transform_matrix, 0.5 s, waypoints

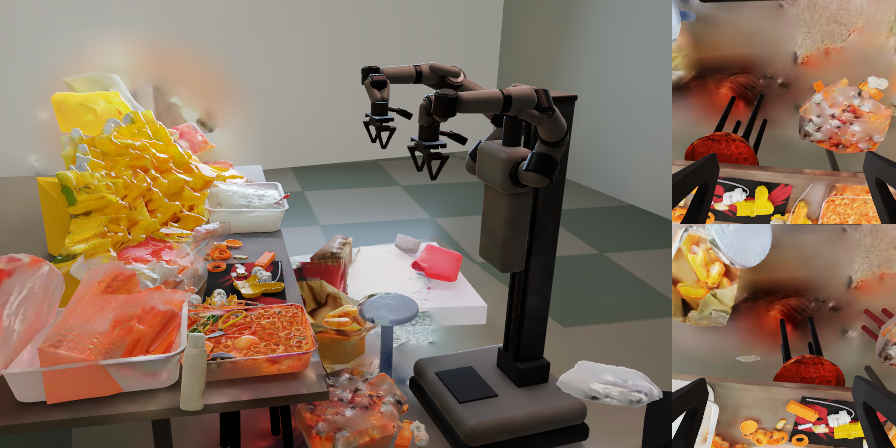R 410 -185 352, 0 0 -100, -1 100 0, 89. L 410 190 352, 1 0 -100, 1 100 0, 89. Base. Camera 1162 1779 833, -28 -90 -34, -96 29 0
right matrix: -1.000 -0.006 0.002 0.410 -0.006 1.000 0.002 -0.185 -0.002 0.002 -1.000 0.352; gripper: 0.089
left matrix: -1.000 0.006 0.006 0.410 0.006 1.000 -0.004 0.190 -0.006 -0.004 -1.000 0.352; gripper: 0.089
base: 0.000 0.000 0.000

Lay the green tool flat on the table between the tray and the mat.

right matrix: -1.000 -0.008 0.016 0.410 -0.008 1.000 0.003 -0.184 -0.016 0.003 -1.000 0.353
left matrix: -1.000 -0.001 0.015 0.410 -0.001 1.000 -0.012 0.190 -0.015 -0.012 -1.000 0.352
base: 0.025 0.002 -0.008
